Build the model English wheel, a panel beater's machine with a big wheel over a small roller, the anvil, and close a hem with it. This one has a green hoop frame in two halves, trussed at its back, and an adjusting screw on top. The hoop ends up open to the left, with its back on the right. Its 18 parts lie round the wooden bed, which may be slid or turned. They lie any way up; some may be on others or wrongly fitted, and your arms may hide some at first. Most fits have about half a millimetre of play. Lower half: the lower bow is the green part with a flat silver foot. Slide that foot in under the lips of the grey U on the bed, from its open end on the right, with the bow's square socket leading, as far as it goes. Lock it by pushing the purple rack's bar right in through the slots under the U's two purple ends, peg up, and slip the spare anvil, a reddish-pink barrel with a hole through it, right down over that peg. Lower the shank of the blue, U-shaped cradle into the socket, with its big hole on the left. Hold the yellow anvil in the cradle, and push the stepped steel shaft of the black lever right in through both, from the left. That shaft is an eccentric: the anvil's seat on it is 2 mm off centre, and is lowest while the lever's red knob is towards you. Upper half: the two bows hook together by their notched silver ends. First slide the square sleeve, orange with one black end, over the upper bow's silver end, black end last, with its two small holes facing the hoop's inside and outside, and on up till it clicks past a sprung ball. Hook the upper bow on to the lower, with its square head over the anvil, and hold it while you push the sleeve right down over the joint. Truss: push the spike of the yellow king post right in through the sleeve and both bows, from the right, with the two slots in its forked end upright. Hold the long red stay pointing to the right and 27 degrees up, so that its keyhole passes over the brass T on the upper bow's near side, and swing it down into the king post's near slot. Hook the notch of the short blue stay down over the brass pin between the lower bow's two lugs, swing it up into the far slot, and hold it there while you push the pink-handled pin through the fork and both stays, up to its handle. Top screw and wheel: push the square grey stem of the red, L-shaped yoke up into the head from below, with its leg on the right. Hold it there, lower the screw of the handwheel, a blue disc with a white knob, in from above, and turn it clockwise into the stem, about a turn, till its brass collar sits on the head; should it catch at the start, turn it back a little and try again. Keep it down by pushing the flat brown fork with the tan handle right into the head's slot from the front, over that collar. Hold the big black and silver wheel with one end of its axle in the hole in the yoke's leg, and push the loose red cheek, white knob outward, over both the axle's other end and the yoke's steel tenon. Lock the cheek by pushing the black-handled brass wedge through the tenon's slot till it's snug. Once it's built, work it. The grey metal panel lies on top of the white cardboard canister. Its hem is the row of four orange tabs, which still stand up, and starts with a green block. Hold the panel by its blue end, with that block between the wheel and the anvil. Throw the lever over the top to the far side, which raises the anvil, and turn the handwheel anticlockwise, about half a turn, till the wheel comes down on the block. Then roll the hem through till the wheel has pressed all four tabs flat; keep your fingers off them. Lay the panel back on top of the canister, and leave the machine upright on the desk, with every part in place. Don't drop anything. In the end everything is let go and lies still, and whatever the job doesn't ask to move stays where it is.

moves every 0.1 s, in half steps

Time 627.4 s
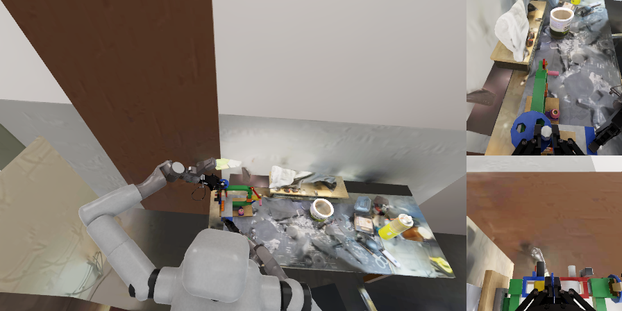C549 R492765370429502571499400501002e587752260 L494724396581558508510500401013e385672331

L515500500
L514500503
L512500508
L512500508
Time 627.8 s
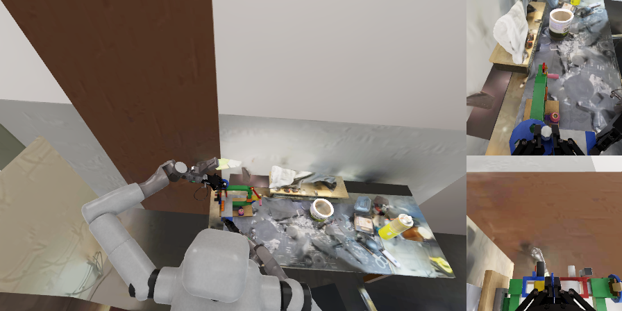C549 R492765370429502571499400501002e587752260 L497724396581558508510500401013e386672332

L507500506
hold
hold
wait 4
R501500502499500498498
